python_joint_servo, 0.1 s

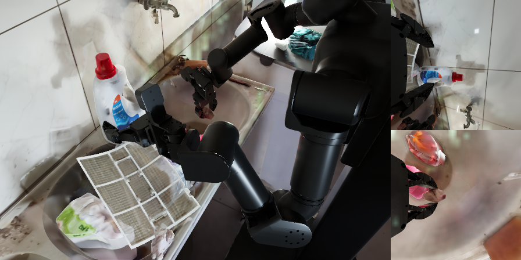R joints -67 -21 101 -70 -147 5 -76, 459 -149 -84, 4 -32 -95, -41 -87 27, 46. L joints 3 17 32 -146 21 69 -30, 480 325 284, 93 -27 -26, -27 -96 1, 105. Camera 1 770 868, 34 -60 -72, -87 -49 0
right.servo_j([-1.173, -0.372, 1.771, -1.225, -2.567, 0.086, -1.332])
right.gripper.move(0.046)
left.servo_j([0.044, 0.304, 0.554, -2.555, 0.367, 1.200, -0.522])
left.gripper.move(0.105)

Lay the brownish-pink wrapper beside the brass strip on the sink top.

right.servo_j([-1.208, -0.543, 1.721, -1.545, -2.580, -0.022, -1.416])
right.gripper.move(0.001)
